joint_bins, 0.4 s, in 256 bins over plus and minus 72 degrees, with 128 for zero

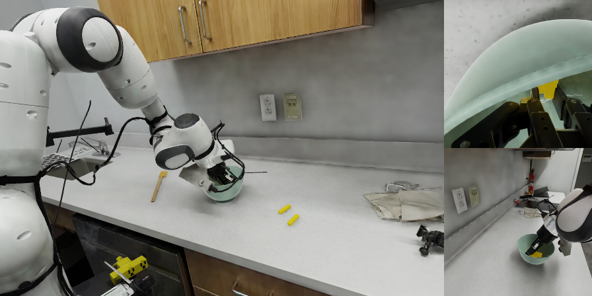R joints 7 21 20 -134 48 186 -33, 576 213 28, 43 25 -87, -19 97 18, 21. Camera 107 -544 473, 51 80 -31, 81 -57 -15

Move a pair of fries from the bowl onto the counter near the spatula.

142 119 113 125 123 120 136 0
